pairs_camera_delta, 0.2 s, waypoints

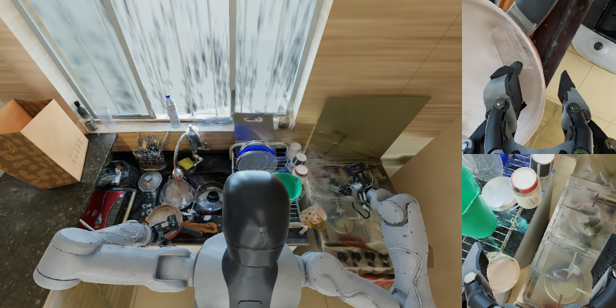R 491 124 925, -33 -25 91, 92 -31 25, 121. L -303 411 1019, 37 36 85, 43 75 -51, 39. Camera 1246, 0 -62 -78

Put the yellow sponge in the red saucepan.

L: position x=-6 y=-10 z=-17 rotation rx=+0.3 ry=+0.0 rz=+0.0 grip=+1
